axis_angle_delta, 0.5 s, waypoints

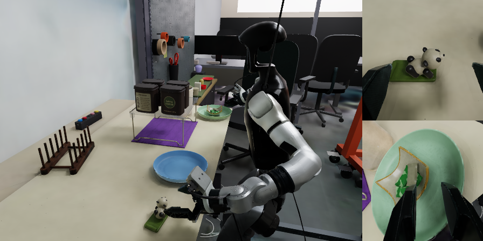R 191 -470 57, 83 -12 -54, -46 -70 -54, 26. L 184 367 60, 93 -9 -35, -9 -100 1, 85. Camera -10 859 506, 31 -87 -38, -94 -34 0

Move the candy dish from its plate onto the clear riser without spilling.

right position: 3.2 -0.6 -2.4; rotation: -0.59 0.79 -0.19 0.8; gripper: 2.5
left position: 0.0 0.0 0.0; gripper: 8.5
